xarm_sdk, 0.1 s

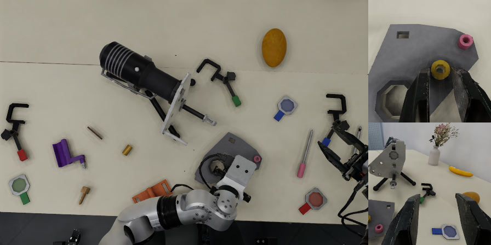R 289 -280 181, 68 73 -1, 72 -67 17, 34. L 241 -118 43, 63 -34 -70, -46 -89 1, 20. Camera 144 13 840, 25 1 -97, 3 -100 0
right.set_servo_cartesian([288.5, -280.3, 180.7, 92.9, -79.9, 134.1])
right.set_gripper_position(356)
left.set_servo_cartesian([240.6, -117.5, 42.9, 179.3, -45.8, -27.2])
left.set_gripper_position(205)

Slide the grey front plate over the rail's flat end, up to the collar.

right.set_servo_cartesian([288.4, -280.0, 180.6, 92.7, -80.0, 134.3])
right.set_gripper_position(360)
left.set_servo_cartesian([239.2, -116.9, 29.4, 179.6, -45.2, -27.0])
left.set_gripper_position(0)
